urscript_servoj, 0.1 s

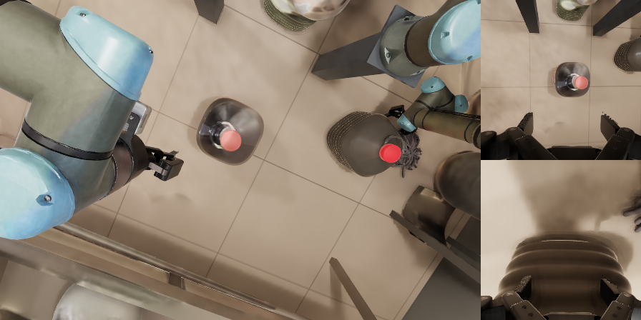R joints -14 17 82 -179 -124 107, -117 -693 124, -51 27 -82, -46 -89 0, 88. L joints 267 -95 101 -96 -84 -3, -461 170 988, 0 -12 -99, 0 -99 12, 87. Camera -314 85 1531, -18 -14 -97, 43 -90 5
servoj([-0.2520, 0.2946, 1.4248, -3.1309, -2.1710, 1.8681]) # right
rq_move(0) # right
servoj([4.6518, -1.6591, 1.7548, -1.6696, -1.4629, -0.0478]) # left
rq_move(2) # left

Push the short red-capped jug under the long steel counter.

servoj([-0.2802, 0.2989, 1.4343, -3.1638, -2.1760, 1.8349]) # right
